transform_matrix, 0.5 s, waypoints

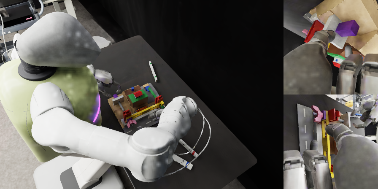R 365 -189 161, -71 44 -55, -55 14 83, 29, tips -42 -74 200, -39 -110 199, -20 -74 103, 1 -77 96, 20 -84 87. L 286 87 104, 16 -48 -87, 99 10 13, 33, tips -47 72 200, -44 113 200, -20 74 102, 0 76 96, 18 82 86. Camera 68 -598 1023, 30 52 -80, 86 -50 0
right matrix: -0.442 -0.547 -0.711 0.365 -0.885 0.139 0.444 -0.189 -0.144 0.826 -0.545 0.161; gripper: 0.029; thumb: -0.042 -0.074 0.200; index: -0.039 -0.110 0.199; middle: -0.020 -0.074 0.103; ring: 0.001 -0.077 0.096; little: 0.020 -0.084 0.087
left matrix: -0.026 0.987 0.158 0.286 0.874 0.099 -0.476 0.087 -0.485 0.126 -0.865 0.104; gripper: 0.033; thumb: -0.047 0.072 0.200; index: -0.044 0.113 0.200; middle: -0.020 0.074 0.102; ring: 0.000 0.076 0.096; little: 0.018 0.082 0.086

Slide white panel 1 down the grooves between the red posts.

right matrix: -0.133 -0.801 -0.584 0.383 -0.983 0.030 0.184 -0.195 -0.130 0.599 -0.791 0.099; gripper: 0.028; index: -0.039 -0.111 0.199
left matrix: -0.024 0.987 0.159 0.286 0.874 0.098 -0.476 0.087 -0.485 0.128 -0.865 0.104; gripper: 0.035; thumb: -0.046 0.072 0.200
